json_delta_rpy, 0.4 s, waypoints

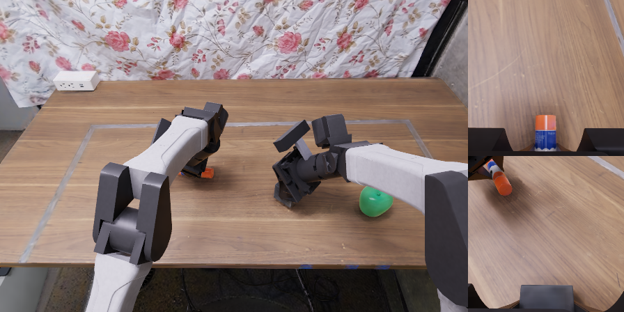R 466 -102 42, 43 52 -74, 75 -66 -3, 53. L 547 154 24, 33 53 -78, 94 -18 27, 23. Camera 20 29 643, 68 1 -73, 0 -100 -1

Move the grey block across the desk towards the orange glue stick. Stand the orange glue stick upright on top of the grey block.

{"right": {"position": {"x": -3.5, "y": 68.1, "z": 21.6}, "rotation": {"roll": -0.1, "pitch": -2.2, "yaw": -1.8}, "grip": 0.16}, "left": {"position": {"x": -7.0, "y": 25.2, "z": 54.4}, "rotation": {"roll": -18.9, "pitch": -1.2, "yaw": 2.9}, "grip": 0.00}}
